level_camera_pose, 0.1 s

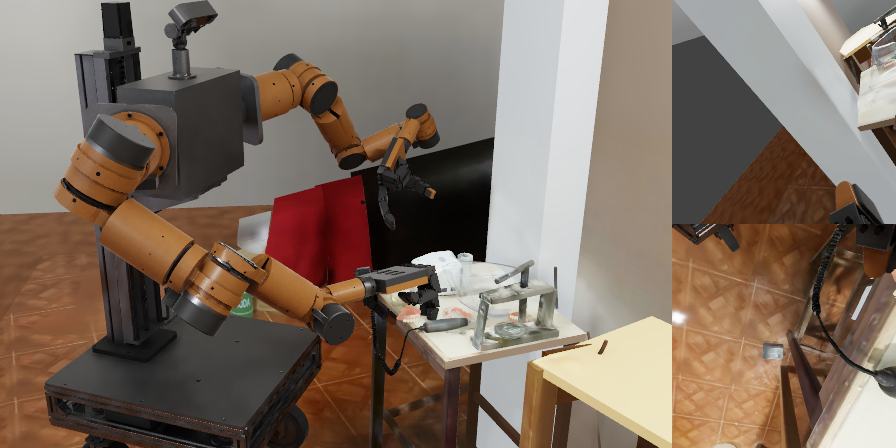R 177 854 1678, 15 99 3, -99 15 6, 63, tips -94 -69 153, -114 -136 152, -87 -154 152, -37 -90 43, -18 -109 35. L 265 727 2232, 86 37 -34, -37 -1 -93, 151, tips -94 46 167, -183 208 115, -159 231 111, -37 91 42, -19 109 35. Camera 864, 0 34 94, 100 0 0
R544713669515599503401515506063t500500500i500500500m500500500r500500500l500500500 L566682808586537466463499407151t500500500i500500500m500500500r500500500l500500500

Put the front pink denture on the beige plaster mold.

R544713669515599503401515506056t501500500i500501498m505506499r500500499 Li500500501
